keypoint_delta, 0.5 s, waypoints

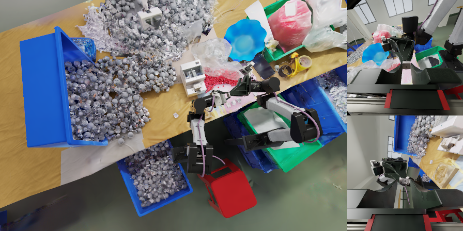R 300 875 265, -100 -4 2, -4 98 19, 39. L 281 870 250, 95 -7 29, 30 16 -94, 24. Camera 1117, 0 99 16, 100 0 0

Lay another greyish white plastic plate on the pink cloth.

R500501500499519504501485496 L500500500508503475492495525
